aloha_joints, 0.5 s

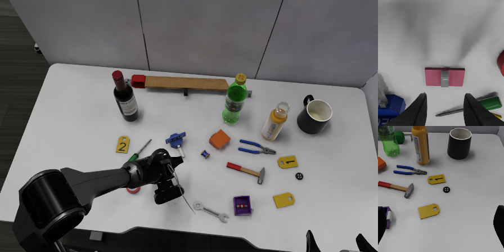R joints 4 0 -24 -3 59 -1, 115 -312 246, 88 3 -48, 4 -100 1, 99. L joints -46 105 -56 31 43 84, 286 123 71, 31 16 -94, -47 88 0, 35. Camera -4 -7 938, 46 5 -89, 12 -99 0
[-0.809, 1.838, -0.981, 0.544, 0.746, 1.464, 0.36, 0.064, -0.004, -0.423, -0.044, 1.032, -0.025, 1.00]

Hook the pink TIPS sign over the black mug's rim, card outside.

[-0.769, 1.929, -0.959, 0.619, 0.637, 1.402, 0.35, 0.064, -0.004, -0.423, -0.044, 1.032, -0.025, 1.00]
